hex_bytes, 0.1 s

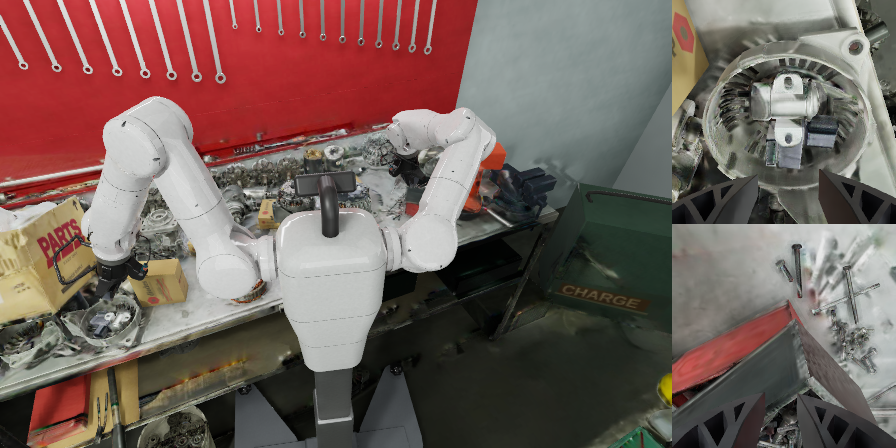R 273 782 1161, 21 95 22, -58 -6 81, 16. L -588 787 651, -37 93 4, -3 3 -100, 39. Camera 958, 0 65 76, 100 0 0

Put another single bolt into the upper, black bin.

88680385E7D47AD7C5CA98008008008008008007E8
